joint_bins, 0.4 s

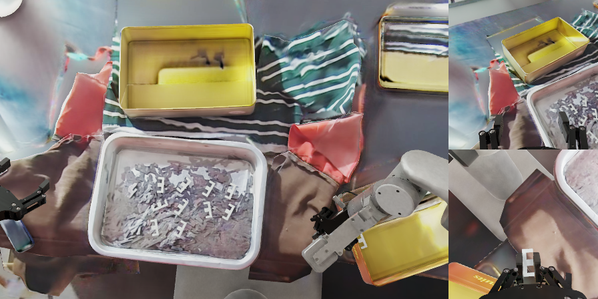R joints 75 58 -98 -121 13 10 69, 214 -106 94, -32 30 -90, 68 73 0, 13. L joints 50 32 -76 -125 -32 45 -68, 265 422 276, 76 -33 -56, -39 -92 1, 71. Camera 186 86 1000, 21 2 -98, 8 -100 0

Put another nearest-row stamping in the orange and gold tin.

132 161 125 130 121 87 142 43 128 128 128 128 128 128 128 255
